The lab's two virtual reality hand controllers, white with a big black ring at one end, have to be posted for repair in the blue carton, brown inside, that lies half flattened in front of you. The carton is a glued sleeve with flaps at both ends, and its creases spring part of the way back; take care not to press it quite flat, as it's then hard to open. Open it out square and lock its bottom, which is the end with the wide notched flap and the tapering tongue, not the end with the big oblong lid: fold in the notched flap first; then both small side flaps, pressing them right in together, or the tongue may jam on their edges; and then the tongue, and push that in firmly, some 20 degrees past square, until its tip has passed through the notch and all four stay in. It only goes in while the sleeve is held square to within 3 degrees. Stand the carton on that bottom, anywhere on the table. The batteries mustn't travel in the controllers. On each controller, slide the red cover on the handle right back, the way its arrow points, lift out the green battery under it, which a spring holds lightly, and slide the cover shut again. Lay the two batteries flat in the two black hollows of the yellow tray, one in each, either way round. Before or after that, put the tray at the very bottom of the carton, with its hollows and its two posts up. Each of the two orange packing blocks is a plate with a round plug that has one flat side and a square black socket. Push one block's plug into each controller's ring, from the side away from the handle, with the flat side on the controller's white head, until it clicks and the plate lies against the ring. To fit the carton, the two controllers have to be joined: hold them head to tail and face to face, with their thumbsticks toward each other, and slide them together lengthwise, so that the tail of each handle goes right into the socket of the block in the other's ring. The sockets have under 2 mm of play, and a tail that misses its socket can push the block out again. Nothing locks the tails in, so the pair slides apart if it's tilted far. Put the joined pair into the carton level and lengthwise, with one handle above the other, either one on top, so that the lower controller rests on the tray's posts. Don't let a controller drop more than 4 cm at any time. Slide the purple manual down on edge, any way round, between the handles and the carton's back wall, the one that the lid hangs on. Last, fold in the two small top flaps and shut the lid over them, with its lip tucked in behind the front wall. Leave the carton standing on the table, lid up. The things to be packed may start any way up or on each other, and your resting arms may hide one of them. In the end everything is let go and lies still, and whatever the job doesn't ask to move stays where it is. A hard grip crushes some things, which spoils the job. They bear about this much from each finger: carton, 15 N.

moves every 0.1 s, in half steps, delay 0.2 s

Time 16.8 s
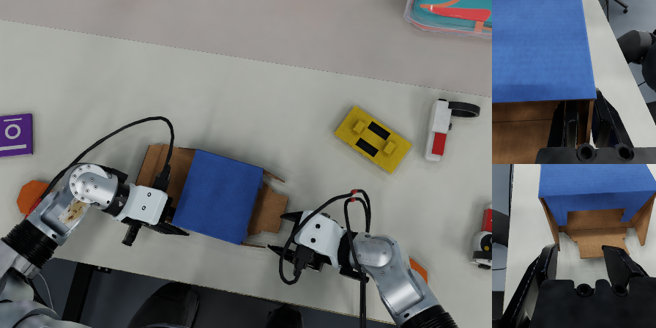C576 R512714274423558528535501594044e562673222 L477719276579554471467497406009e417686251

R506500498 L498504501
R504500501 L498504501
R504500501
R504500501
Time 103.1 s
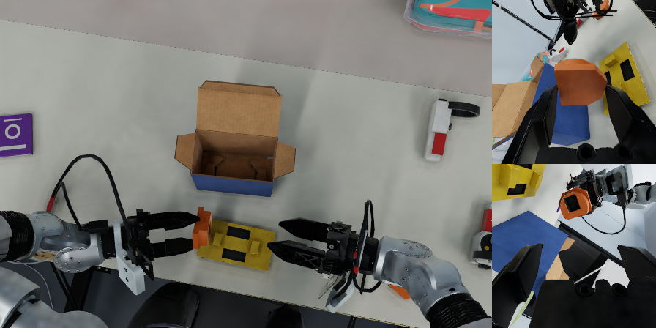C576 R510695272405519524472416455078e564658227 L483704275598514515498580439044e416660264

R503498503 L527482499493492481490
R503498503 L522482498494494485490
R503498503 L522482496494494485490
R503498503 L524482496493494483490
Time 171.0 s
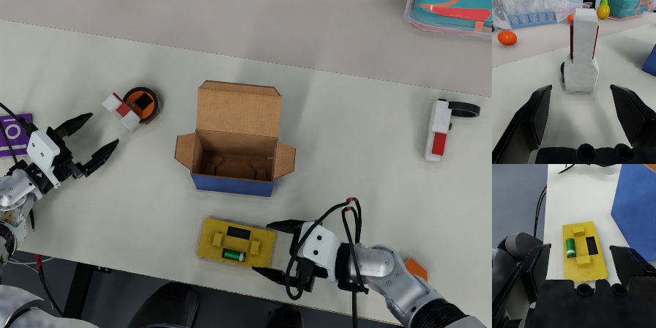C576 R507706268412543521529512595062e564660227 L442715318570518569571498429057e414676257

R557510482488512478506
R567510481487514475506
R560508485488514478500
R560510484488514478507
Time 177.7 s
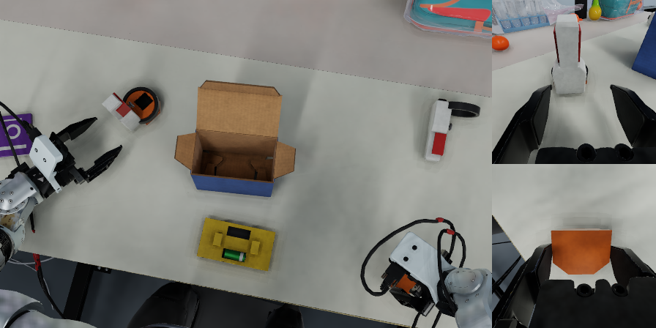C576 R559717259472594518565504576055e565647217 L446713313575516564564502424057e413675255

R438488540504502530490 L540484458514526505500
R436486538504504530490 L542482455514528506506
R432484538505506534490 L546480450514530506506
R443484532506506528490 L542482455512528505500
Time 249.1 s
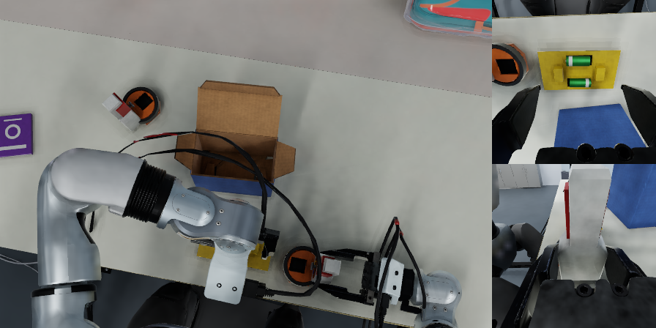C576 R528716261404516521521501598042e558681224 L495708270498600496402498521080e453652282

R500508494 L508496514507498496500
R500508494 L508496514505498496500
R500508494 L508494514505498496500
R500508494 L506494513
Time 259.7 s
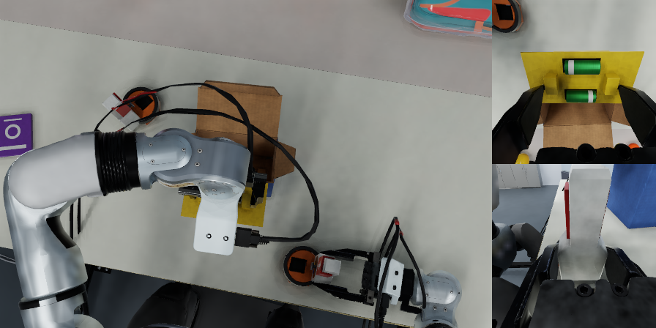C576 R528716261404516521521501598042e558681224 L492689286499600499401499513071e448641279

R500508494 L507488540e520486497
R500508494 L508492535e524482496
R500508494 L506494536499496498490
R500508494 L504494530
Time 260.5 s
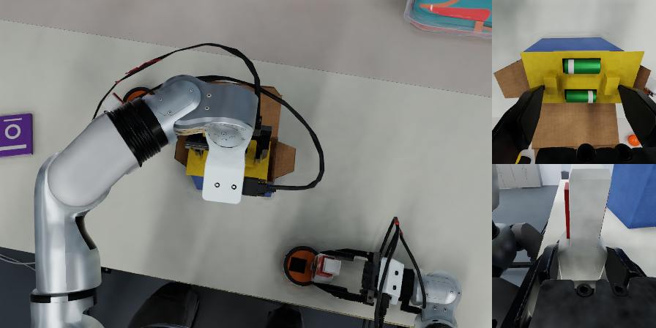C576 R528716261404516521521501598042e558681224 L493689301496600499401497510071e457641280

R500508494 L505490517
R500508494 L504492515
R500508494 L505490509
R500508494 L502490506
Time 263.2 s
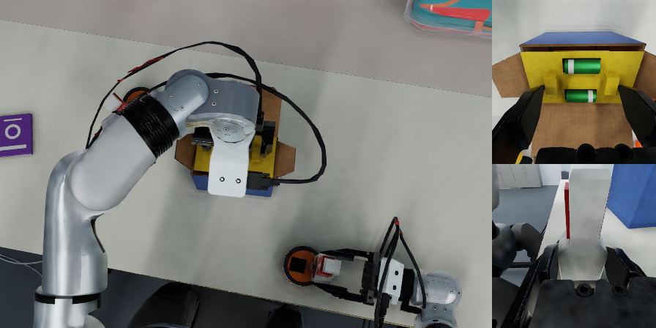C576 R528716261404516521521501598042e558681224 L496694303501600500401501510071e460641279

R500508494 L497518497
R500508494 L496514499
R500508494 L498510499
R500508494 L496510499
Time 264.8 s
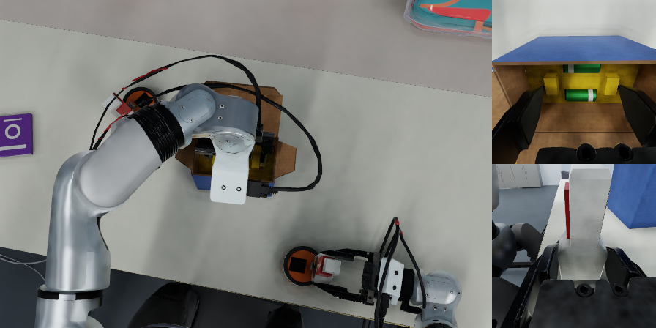C576 R528716261404516521521501598042e558681224 L496706302501600499401501510071e461645280

R500508494 L501520504
R500508494 L499520504
R500508494 L499520504
R500508494 L500516506
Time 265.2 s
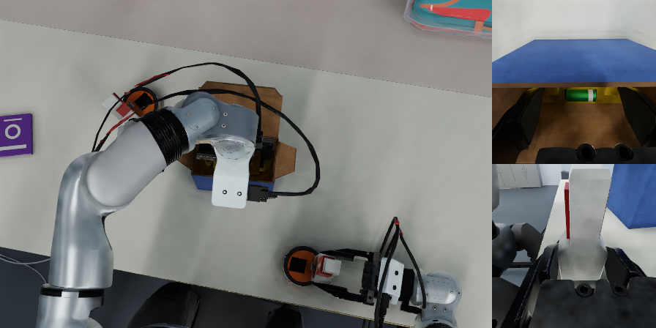C576 R528716261404516521521501598042e558681224 L496711302501600499401501511071e462648281

R500508494 L501514504
R500508494 L501514504
R500508494 L501514504
R500508494 L499512504
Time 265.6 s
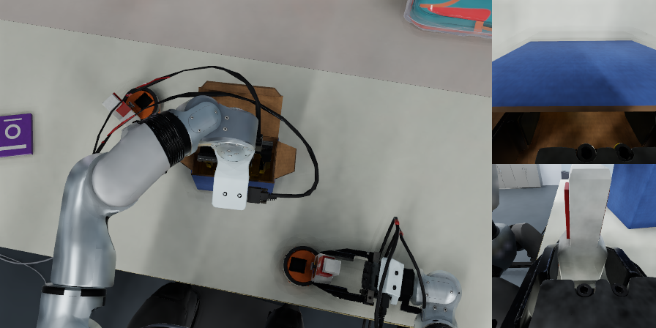C576 R528716261404516521521501598042e558681224 L496714302501600499401501511071e462650281

R500508494 L499506504
R500508494
R500508494 L501500502502500499514
R500508494 L501500502500500500507
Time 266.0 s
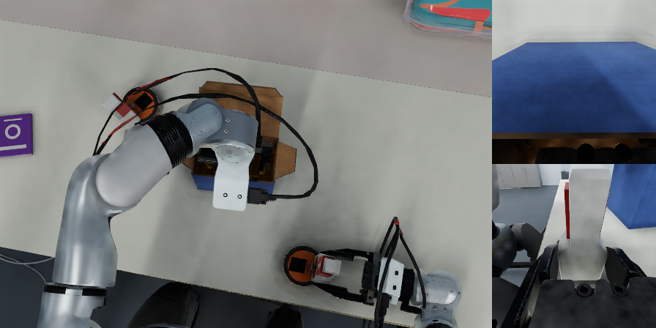C576 R528716261404516521521501598042e558681224 L496716302501600500401501510071e463652281

R500508494
R500508494
R500508494
R500508494
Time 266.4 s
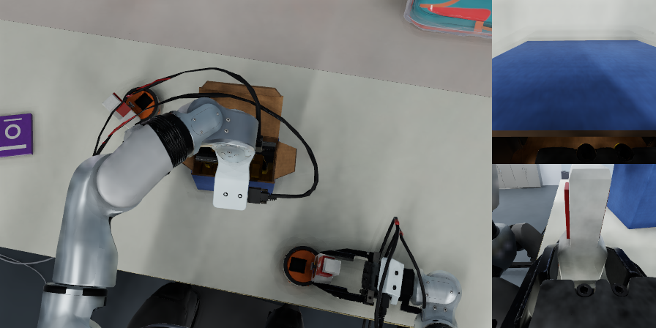C576 R528716261404516521521501598042e558681224 L496716303501600500401501511078e463652281

R500508494
R500508494
R500508494
R500508494
R500508494
R500508494
R500508494
R500508494
R500508494 L500460500
R500508494 L498420499
R500508494 L503392495
R500508494 L504390491
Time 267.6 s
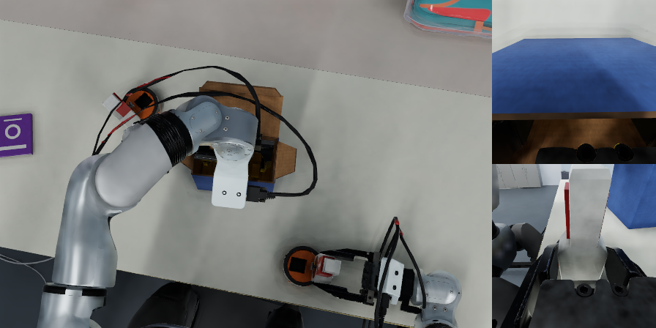C576 R528716261404516521521501598042e558681224 L495711304499600501401499510078e462649281

R500508494 L500396492496498495500
R500508494 L496398495495494491500
R500508494 L487418499491482482500
R500508494 L479434500486472473500
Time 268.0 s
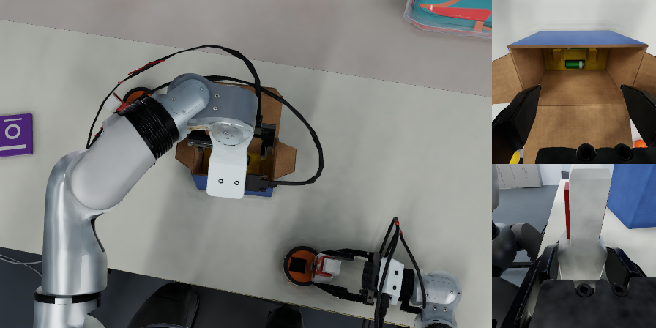C576 R528716261404516521521501598042e558681224 L494692303500600500400500509078e458640279

R500508494 L473452501485468469500
R500508494 L479462498485470469500
R500508494 L481470499485470469495
R500508494 L480472501485470467495
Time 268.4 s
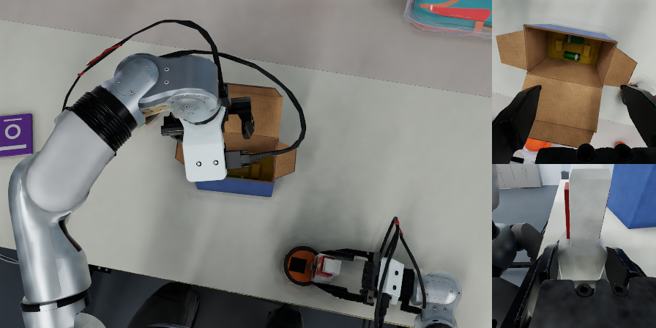C576 R528716261404516521521501598042e558681224 L488683304516599494402515489078e449636278

R500508494 L480476501485468467500
R500508494 L478480502485468467500
R500508494 L478486502485468469500
R500508494 L478490502483470469500
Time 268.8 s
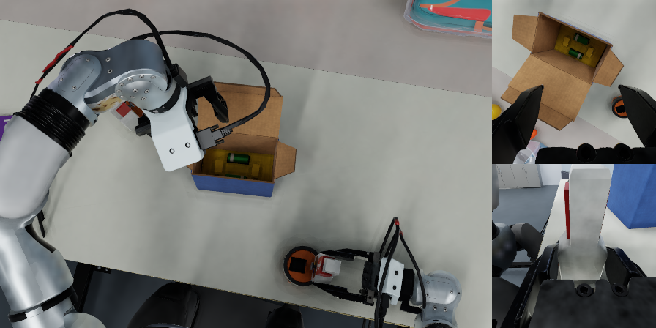C576 R528716261404516521521501598042e558681224 L483680306533594492409529470074e440636276

R500508494 L478494502483470469500
R500508494 L478494502485468467500
R500508494 L476496503485468467495
R500508494 L476498503485468467495
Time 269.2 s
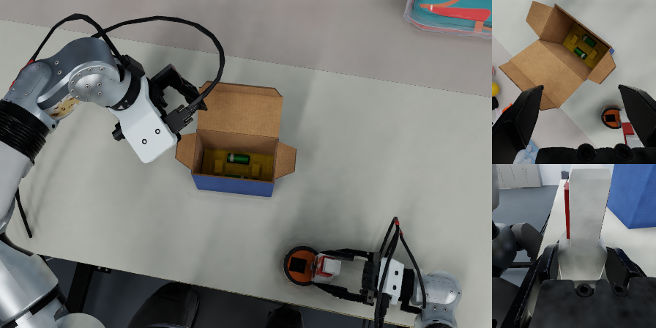C576 R528716261404516521521501598042e558681224 L476678307552585494426542447074e430638272

R500508494 L478502504485470467500
R500508494 L477502506485468467500
R500508494 L479504506485468467500
R500508494 L477504506485468467500
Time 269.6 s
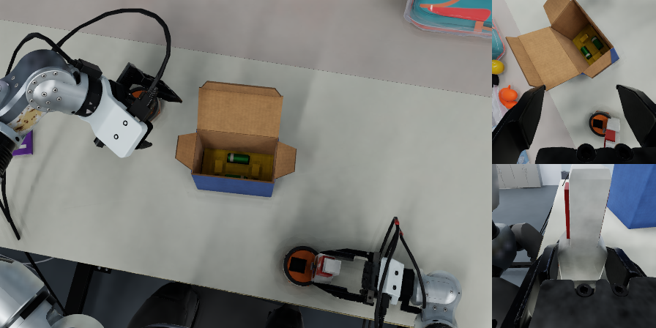C576 R528716261404516521521501598042e558681224 L471679308566575499445547431070e424640268

R500508494 L477508506485468467500
R500508494 L475510507487468466500
R500508494 L475512507487468466495
R500508494 L473512507487468466495
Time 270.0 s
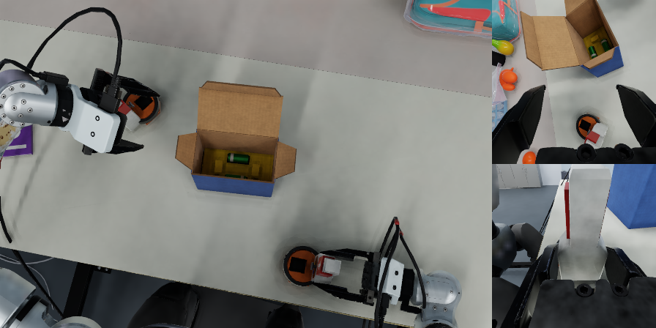C576 R528716261404516521521501598042e558681224 L466682309577563508469548418070e419643265

R500508494 L474516509487468466500
R500508494 L472516510487466466500
R500508494 L468520513487464468500
R500508494 L464520514489464468500
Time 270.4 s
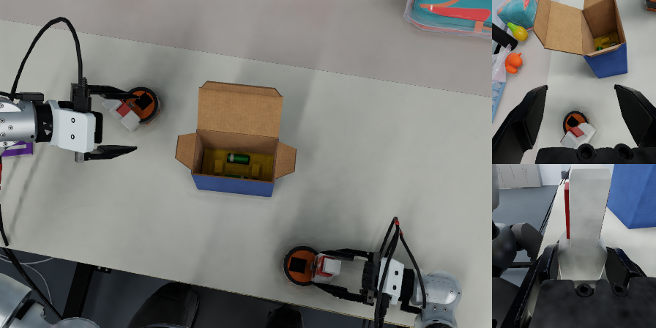C576 R528716261404516521521501598042e558681224 L460686310585550518494543410066e416646263

R500508494 L464526514489464468500
R500508494 L463528516489464468500
R500508494 L463530516489462468500
R500508494 L461532517489462468500
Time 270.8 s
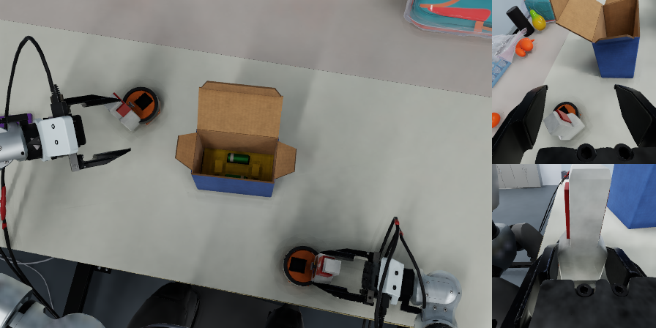C576 R528716261404516521521501598042e558681224 L454693311587536534523532408066e415652263

R500508494 L459534517490462470500
R500508494 L455538519490462470500
R500508494 L455540519490462472500
R500508494 L460538519493466475500e496556485
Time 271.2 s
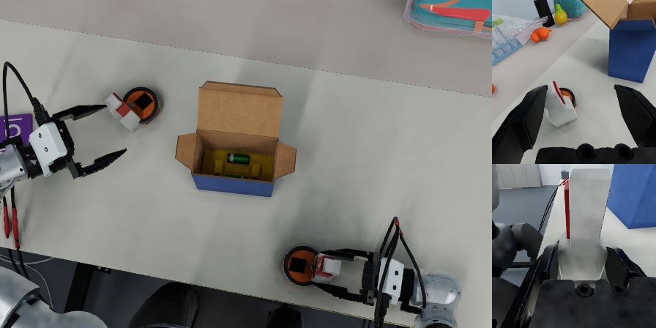C576 R528716261404516521521501598042e558681224 L450700312584525547544519412066e416659264

R500508494 L465528516495472483500e493544481
R500508494 L471520516498478486500
R500508494 L481512515501484487500
R500508494 L480520510497486490500
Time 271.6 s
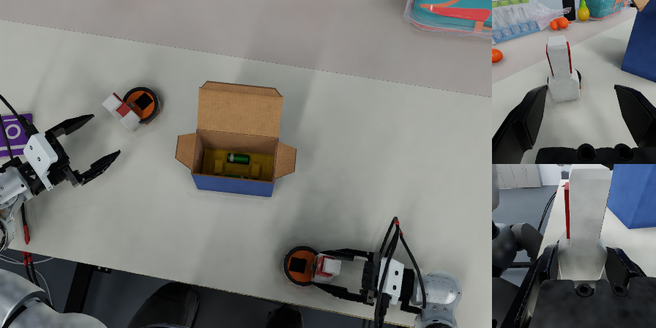C576 R528716261404516521521501598042e558681224 L444709314577516562562505422066e416669262

R500508494 L479516506496488495500
R500508494 L481512505497490497500
R500508494 L482514503497490497500
R500508494 L484516502497492497500
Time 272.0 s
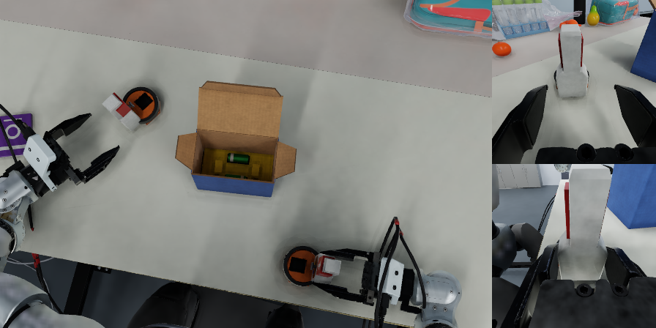C576 R528716261404516521521501598042e558681224 L443712315574513566567500426066e416674260

R500508494 L484514502497492497500
R500508494 L484512502497492497500
R500508494 L488506501498494499500
R500508494 L490504501
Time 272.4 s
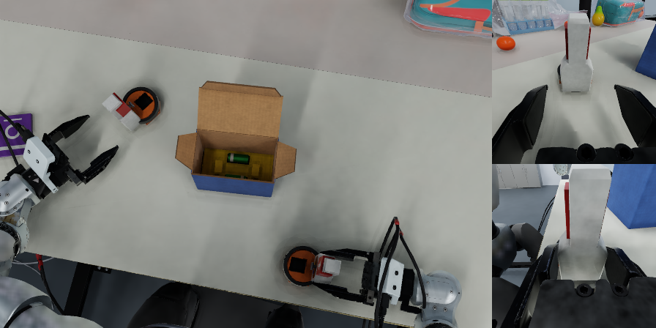C576 R528716261404516521521501598042e558681224 L441714316572512569569497428066e417677259

R500508494 L491504498
R500508494 L491502498
R500508494 L491504496
R500508494 L493504496
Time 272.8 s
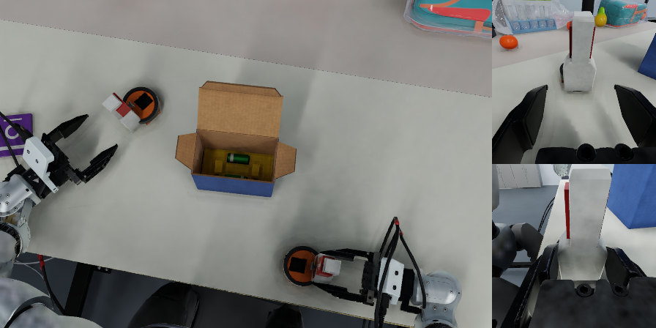C576 R528716261404516521521501598042e558681224 L441714316571511569570497429066e417677259

R500508494 L493502498
R500508494 L496500499
R500508494
R500508494
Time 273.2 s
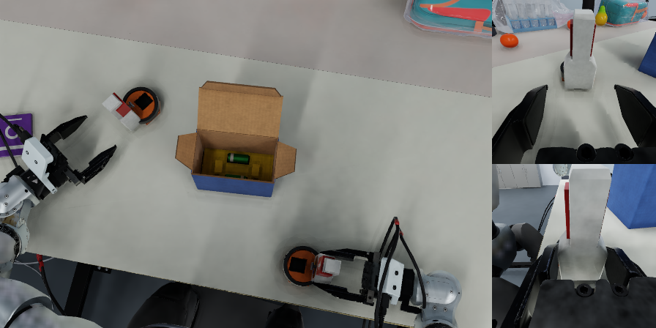C576 R528716261404516521521501598042e558681224 L441715316571512570570497429066e416677259

R500508494
R500508494
R500508494 L512502513503502503500
R500508494 L521502523505504505500
R500508494 L526504528507506504500
R500508494 L524506520505506505500
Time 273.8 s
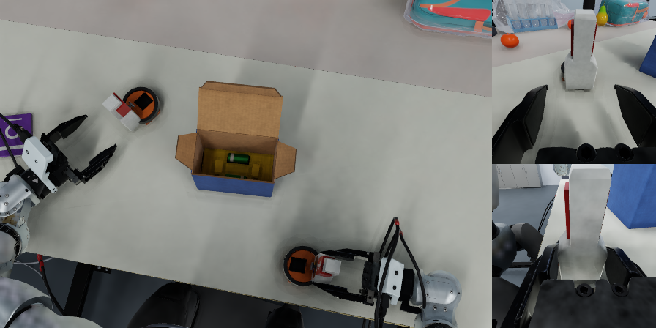C576 R528716261404516521521501598042e558681224 L441715317570512570571497429066e417678259

R500508494 L519504517
R500508494 L517500516e506510498
R500508494 L515502510e500510494
R500508494 L515498510
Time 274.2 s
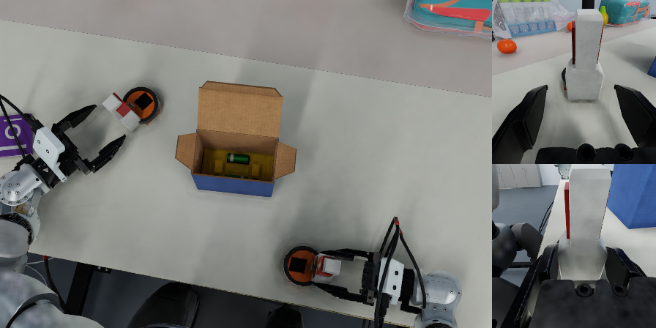C576 R528716261404516521521501598042e558681224 L445716321572511569569500428066e420680261

R500508494 L516496514
R500508494 L518500514
R500508494 L516498514
R500508494 L511496509
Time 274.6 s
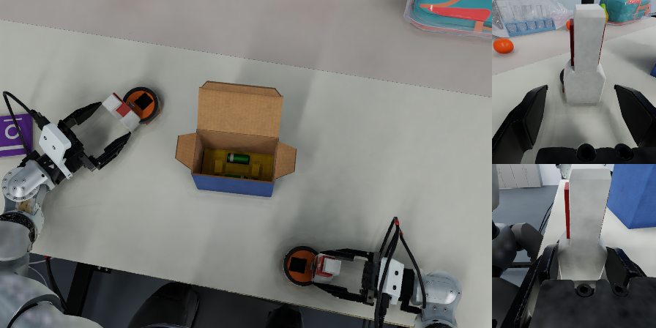C576 R528716261404516521521501598042e558681224 L447716323572512569569501428066e421682261

R500508494 L510498506
R500508494 L507498502500502500463
R500508494 L507496502502502499463
R500508494 L507496502502502499477
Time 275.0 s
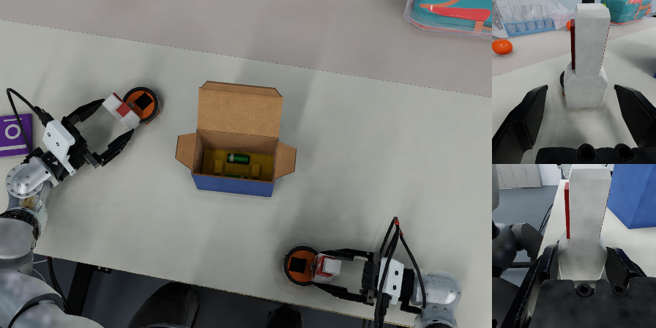C576 R528716261404516521521501598042e558681224 L447716324571512569569501428059e422682261

R500508494 L507496502502502499487
R500508494 L507496502502502499487
R500508494 L505496503502502499487
R500508494 L502496501
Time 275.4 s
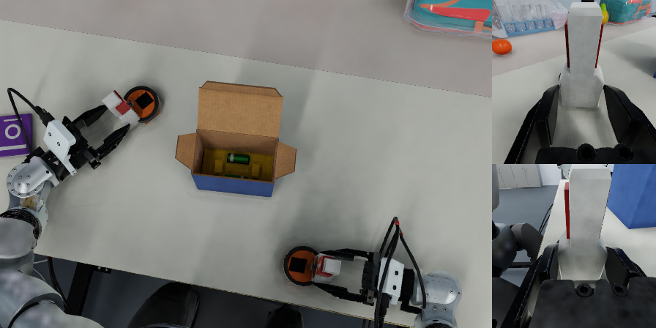C576 R528716261404516521521501598042e558681224 L448716324572512569569501428042e422682261

R500508494 L501496502
R500508494
R500508494
R500508494
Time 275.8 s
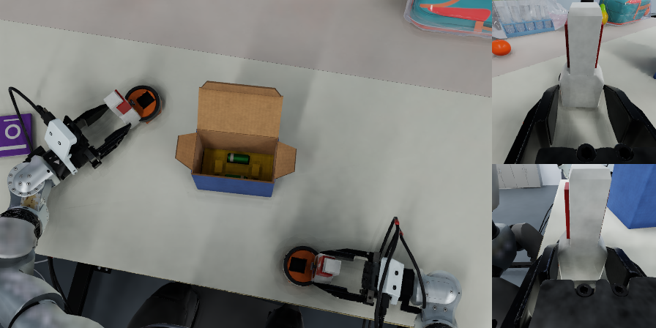C576 R528716261404516521521501598042e559679224 L448716324572511568569501427042e421681261

R500508494
R500508494
R500508494
R496466495503500497490 L496464493496504499490
R493424498510500497490 L492430486489508499490
R481402499526496497490 L497428466478518494490
R469402507539496498490 L511450449468526490490
R468416505544496494490 L513464442464528489490
R472420506546496494490 L512464445464526489490
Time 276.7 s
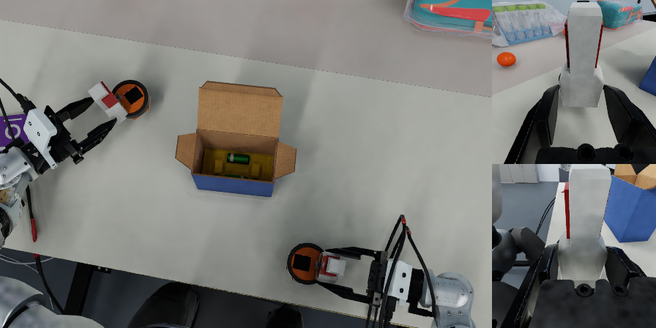C576 R527703261405518523522491597042e564668221 L446704320578517560562495421042e414668260

R473428507548496495490 L520468445463528487490e486454479
R474430509550496494490 L526470443463528487490e490460480
R475434507550496492490 L532470442466528489490
R477436506550498492490 L538468442468528490490
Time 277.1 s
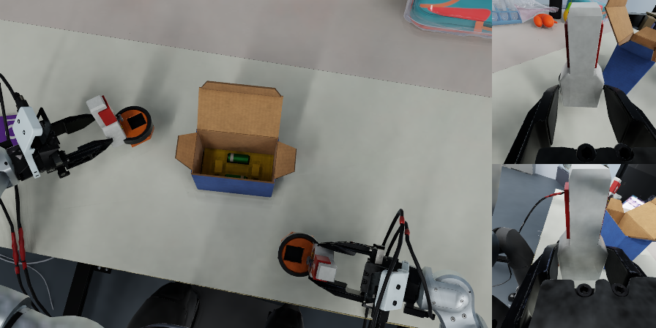C576 R523693262405517526520469593042e565661218 L447699311586524545550477416042e411659257

R477440506550498492490 L541480439464528491490
R475442507550496492490 L545482438464528491490
R477448506550496492490 L550486434464528491490
R477450506550496494490 L554490431465530493490
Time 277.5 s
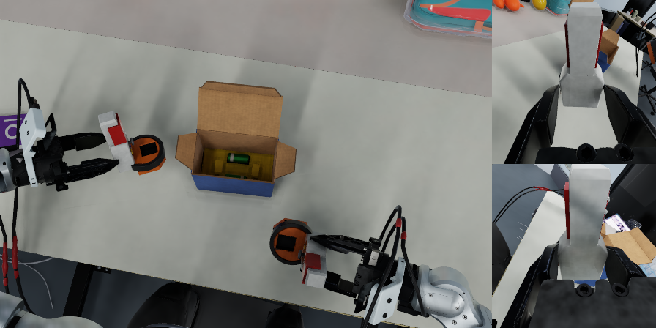C576 R519684264406515531516441579042e566658217 L454694300594525523532456416042e411652255

R478454504550496494490 L560496432465530493490
R478458504548498493490 L562498433467530494490
R484468502534498495490 L544500450476520496490
R487474504532498495490 L547502452476520496490
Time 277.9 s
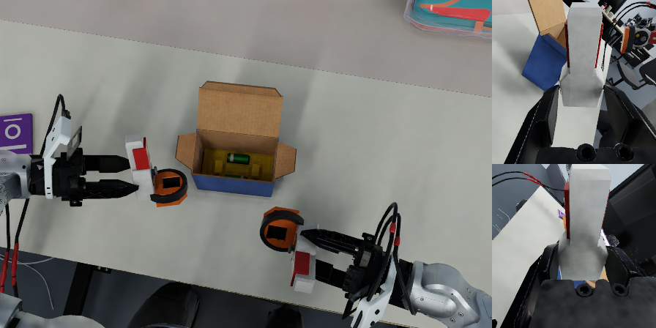C576 R516678265406511533512423563042e566657216 L462692291597524504518441421042e411650255

R485474506536498496490 L554504448476520494490
R487476504532498497490 L551504451478520496490
R485476504532498497490 L553506450478520496490
R485476504534500497490 L558508449476520496490
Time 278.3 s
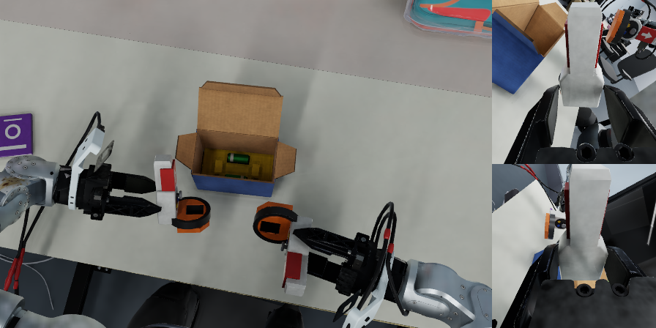C576 R514675266406509534508411545042e566657216 L472692282597521488506430429042e412653257

R484478502532498497490 L560508446476522494490
R484478502532498497490 L560512448478520496490e509552516
R485480504534498497490 L563516449479518498490e514560519
R485482504534500497490e501500502 L565516451481518497490
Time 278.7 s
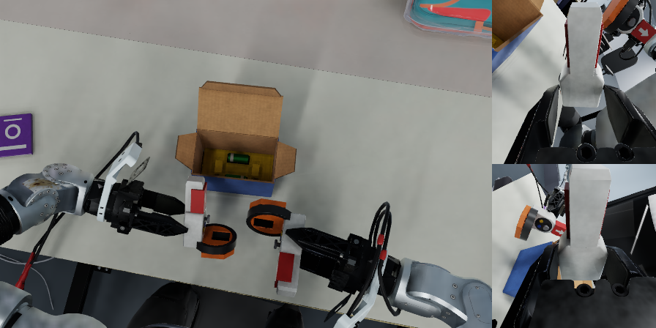C576 R512674267406506534504405530042e566658216 L482694274596516476497421439042e413659260

R483484505540498495490e501504502 L541506468489514499490
R480488503544498494490 L517502479494508500490
R480492503548498493490 L501500487
R480494503548498493490 L503498487
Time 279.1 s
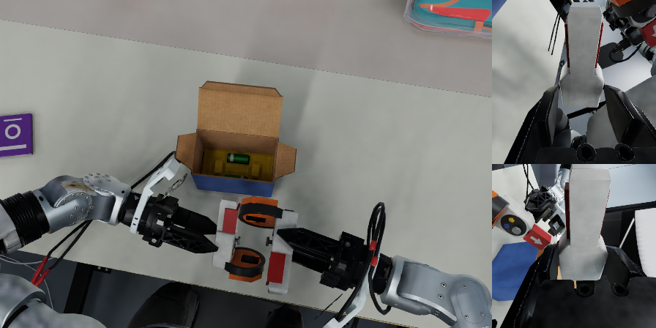C576 R509673268406503535500400509042e566660216 L490696269594513468493417445042e416667263

R479496506550498492490 L503496487
R479500506550498494490 L503496487
R480508503550498492490 L502498491
R482514503548500493490 L501498496
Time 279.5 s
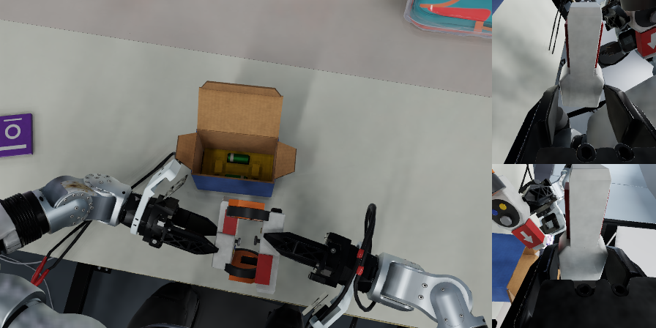C576 R505675269406498533496402483042e565666216 L490696268594513467492417445042e416667263

R488508501536500494490
R490504503526500497490
R492504500520498499490
R492506500518498499490 Le498510494
